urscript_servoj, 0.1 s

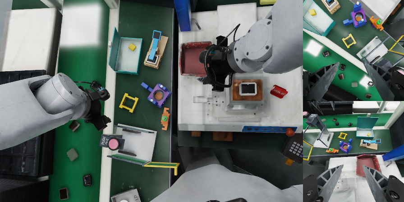R joints 34 -70 -89 -126 97 -24 -5, 308 -97 155, 24 52 -82, 91 -42 0, 48. L joints -35 -54 77 -118 -80 30 -9, 298 234 131, 0 1 -100, -96 -29 0, 65. Camera 136 -40 829, 20 15 -97, -31 -93 -21
servoj([0.5875, -1.2258, -1.5458, -2.1904, 1.6965, -0.4149, -0.0896]) # right
rq_move(107) # right
servoj([-0.6041, -0.9469, 1.3369, -2.0571, -1.3882, 0.5269, -0.1626]) # left
rq_move(53) # left

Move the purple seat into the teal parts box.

rq_move(102) # right
servoj([-0.3867, -1.0679, 1.1211, -1.9104, -1.6402, 0.6033, -0.0305]) # left
rq_move(51) # left
